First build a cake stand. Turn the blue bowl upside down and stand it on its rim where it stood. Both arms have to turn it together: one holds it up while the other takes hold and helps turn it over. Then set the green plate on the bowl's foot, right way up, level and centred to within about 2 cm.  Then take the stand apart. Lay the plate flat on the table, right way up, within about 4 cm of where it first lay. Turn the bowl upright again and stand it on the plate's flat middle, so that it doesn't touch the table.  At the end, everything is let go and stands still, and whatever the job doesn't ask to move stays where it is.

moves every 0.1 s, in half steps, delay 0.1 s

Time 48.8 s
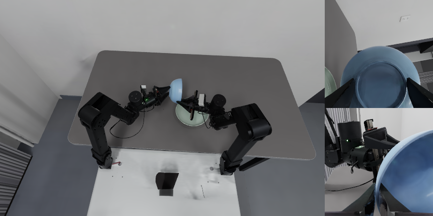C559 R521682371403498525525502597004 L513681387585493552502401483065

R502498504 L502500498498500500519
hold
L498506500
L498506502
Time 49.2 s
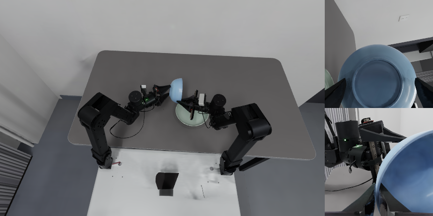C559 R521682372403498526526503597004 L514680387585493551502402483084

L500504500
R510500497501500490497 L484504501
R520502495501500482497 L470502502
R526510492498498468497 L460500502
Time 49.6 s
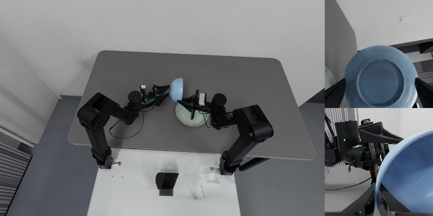C559 R522682372404500527527501596004 L512681388585494552503401484084

R525520488496498460497 L462496496
R527526484493498454497 L464496494
R527530482493498452497 L464496494
R529530482493498452497 L466496494
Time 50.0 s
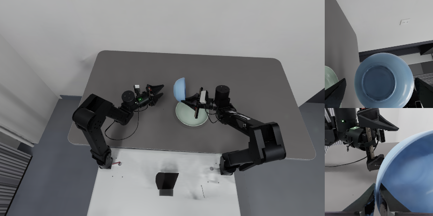C559 R527682372407523527527496596004 L504681388585494553503401484084

R529530482493496454497 L468496494
R529530482495496456497 L470496494
R527528482495496456497 L470496494
R525526482495496456497 L473496492
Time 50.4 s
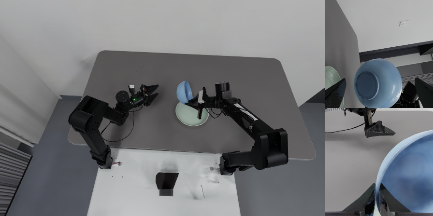C559 R533687370417550526526492596004 L498680388585494553503401484084

R523524483495496456497 L475496491
R523528485495496456497 L480496493
R523530485495496456497 L482496495
R521532485495498456497 L486498495
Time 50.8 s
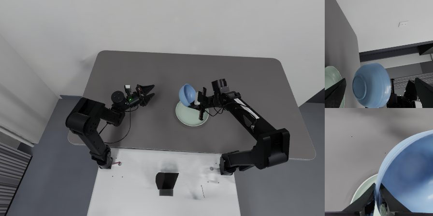C559 R537691368435572524521487597004 L493680387585494553502401484084

R521530487495498458497 L490498495
R519532489495498458497 L494498494
R519534489495498458497 L496498494
R517536489495498456497 L498498496
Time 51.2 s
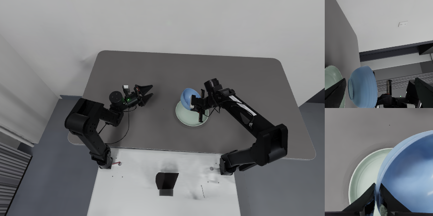C559 R541698367458588522517484597004 L491680387585494552502401484084

R517536491497498456497 L500498496
R515538491495500458497 L500496496
R516536493496502462497 L500496496
R512524493496502474497
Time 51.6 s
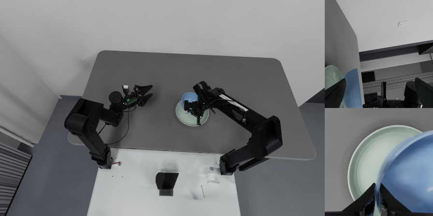C559 R544705365483597520510482598004 L491680387585493552502401484084

R508520496499500482497
R504518496499500488497
R502518496497500490497
R502518494498502492497
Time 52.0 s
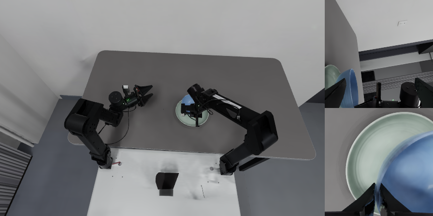C559 R546709365495598520507481598004 L491680386585493552502401484084

R502518494498502492497
R504518494498500492497
R504518494498500492497
R504514494498500494497
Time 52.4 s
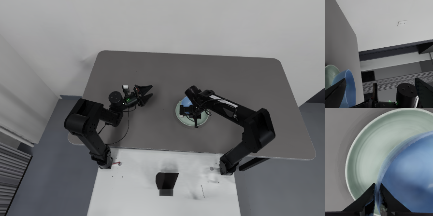C559 R546712365500598519507481598004 L491680386585493552502401484084

R502508494
R502504496
R500504494
R500504494
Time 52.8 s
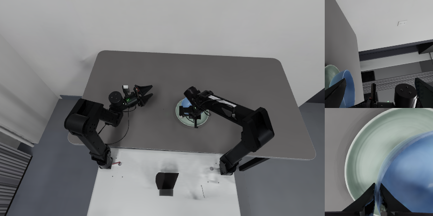C559 R546713365501598519506481598004 L491680386585493552502401484084

R500504494
R502502496
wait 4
R502516494502500498497
R505530490506500496497
